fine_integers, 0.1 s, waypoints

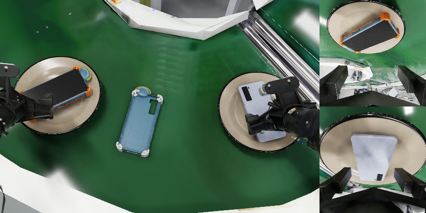R 387 -232 86, 45 17 -88, -42 91 -4, 83. L 295 317 191, 68 3 -74, -4 100 0, 83. Camera 11 8 871, 41 3 -91, 14 -99 3
38746,-23218,8579,-5769,25769,978,8331,29462,31693,19078,-480,23980,191,8318

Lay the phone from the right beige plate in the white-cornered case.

39370,-22999,7880,-4968,25748,1250,8380,29470,31699,19099,-524,23988,171,8380
